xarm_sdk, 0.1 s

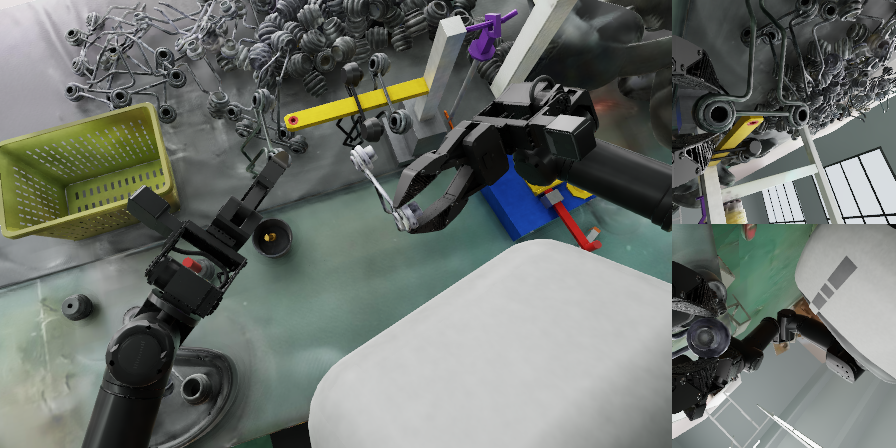R 299 -87 323, -42 91 1, 66 30 69, 41. L 470 58 224, 70 -64 -32, -3 -47 88, 41. Camera 152 58 894, 27 -9 -96, -30 -95 0
right.set_servo_cartesian([298.9, -86.9, 322.5, 89.3, -46.0, -154.8])
right.set_gripper_position(379)
left.set_servo_cartesian([470.3, 57.5, 224.0, 109.6, -20.2, 40.7])
left.set_gripper_position(378)

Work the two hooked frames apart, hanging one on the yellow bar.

right.set_servo_cartesian([297.8, -86.5, 323.4, 89.3, -45.8, -154.5])
right.set_gripper_position(0)
left.set_servo_cartesian([475.1, 47.8, 227.9, 109.3, -19.6, 40.9])
left.set_gripper_position(0)
